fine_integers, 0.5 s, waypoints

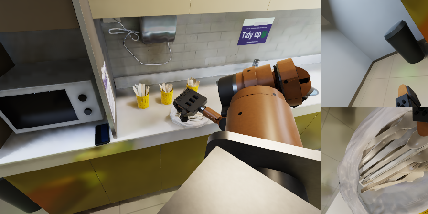R 521 -662 52, 18 -14 -97, -75 62 -23, 38, tips -96 -77 146, -95 -114 149, -72 -132 148, -37 -90 43, -19 -109 35. L 565 510 -243, 86 31 -41, 31 -95 -8, 151, tips -95 46 167, -183 208 116, -160 232 111, -37 91 43, -19 109 34. Base. Head -45 38. Camera 77 -41 686, 56 -55 -61, -70 -71 -1
52144,-66175,5167,-12959,27297,-3180,3811,-9557,-7747,14552,-9521,-11373,14943,-7215,-13239,14780,-3713,-9035,4310,-1897,-10897,3466,56471,51002,-24318,-24366,-3210,-15483,15100,-9500,4602,16698,-18286,20751,11567,-15984,23190,11066,-3677,9053,4300,-1857,10908,3442,0,0,0,-7849,6617

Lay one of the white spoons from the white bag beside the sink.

52101,-66163,4616,-12940,27245,-3290,3721,-9556,-7749,14550,-9537,-11394,14948,-7216,-13241,14780,-3782,-9078,4190,-1913,-10911,3445,56470,51005,-24315,-24367,-3202,-15485,15100,-9416,4606,16689,-18289,20752,11563,-15927,23146,11142,-3682,9054,4284,-1872,10917,3414,-35,2,-2,-7823,6620
